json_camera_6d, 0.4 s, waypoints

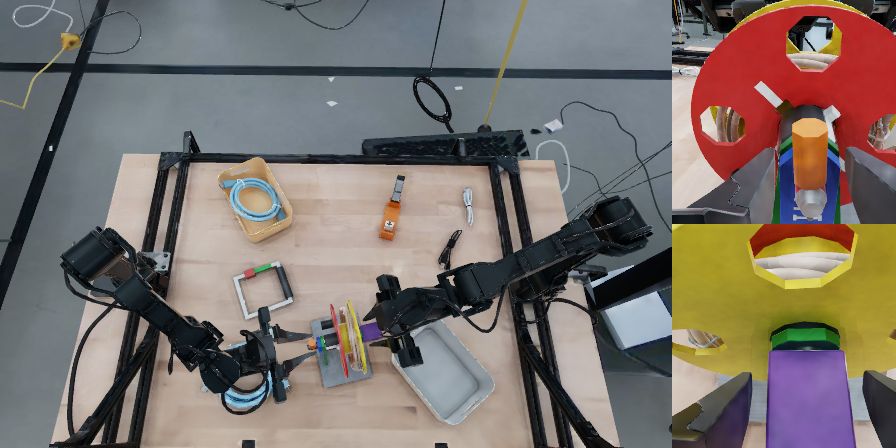R 73 220 885, -71 45 55, -23 -88 42, 49. L -55 243 864, 95 -16 26, 26 87 -41, 31. Camera 1029, 0 -42 -91
{"right": {"position": [0.073, 0.220, 0.885], "rotation": [-0.668, -0.178, -0.722, -0.225, -0.877, 0.425], "gripper": 0.049}, "left": {"position": [-0.055, 0.243, 0.864], "rotation": [0.164, -0.460, -0.873, 0.259, 0.874, -0.411], "gripper": 0.031}}

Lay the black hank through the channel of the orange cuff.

{"right": {"position": [0.090, 0.209, 0.876], "rotation": [-0.669, -0.172, -0.723, -0.233, -0.875, 0.423], "gripper": 0.050}, "left": {"position": [-0.111, 0.247, 0.854], "rotation": [0.185, -0.513, -0.838, 0.309, 0.840, -0.446], "gripper": 0.038}}
